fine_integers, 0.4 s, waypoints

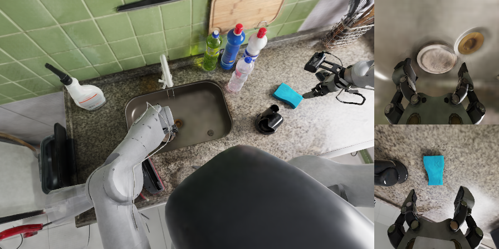R 207 -575 273, 34 9 -94, 25 -97 0, 98. L 430 -17 14, 0 0 -100, -26 -97 0, 105. Camera 191 17 956, 23 -15 -96, -56 -83 0
20660,-57480,27296,-30235,-3843,-5437,9778,42966,-1732,1429,31117,-4133,0,10509

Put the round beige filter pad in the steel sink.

20642,-57485,27289,-30226,-3853,-5455,9776,42881,-1523,2813,31106,-4132,-39,10812
